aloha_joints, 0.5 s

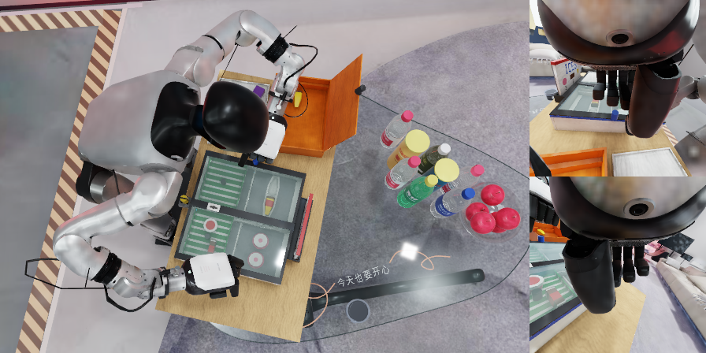R joints 36 -40 -48 -27 -70 -24 -31, 135 -275 286, 17 -15 -97, 83 56 6, 33, tips 6 90 208, -10 171 200, -14 78 131, -32 79 122, -52 87 115. L joints -77 74 -46 7 42 -70 7, 128 71 280, -57 9 -82, 24 97 -6, 37, tips -55 -86 193, -71 -175 185, -50 -79 119, -66 -79 108, -83 -83 96. Camera 234 -315 1457, -4 27 -96, 99 16 0
[-1.347, 1.287, -0.802, 0.121, 0.735, -1.214, 0.116, 0.35, -0.055, -0.086, 0.193, -0.071, -0.175, 0.185, -0.050, -0.079, 0.119, -0.066, -0.079, 0.108, -0.083, -0.083, 0.096, 0.622, -0.699, -0.830, -0.464, -1.214, -0.416, -0.548, 0.31, 0.006, 0.090, 0.208, -0.010, 0.171, 0.200, -0.014, 0.078, 0.131, -0.032, 0.079, 0.122, -0.052, 0.087, 0.115]

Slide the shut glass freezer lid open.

[-0.845, 1.529, -0.539, -0.395, 0.968, -0.616, 0.354, 0.32, -0.055, -0.086, 0.193, -0.071, -0.175, 0.185, -0.050, -0.079, 0.119, -0.066, -0.079, 0.108, -0.083, -0.083, 0.096, 0.629, -0.679, -0.864, -0.497, -1.166, -0.393, -0.517, 0.39, 0.006, 0.091, 0.209, -0.010, 0.171, 0.200, -0.014, 0.078, 0.131, -0.032, 0.079, 0.122, -0.051, 0.087, 0.115]
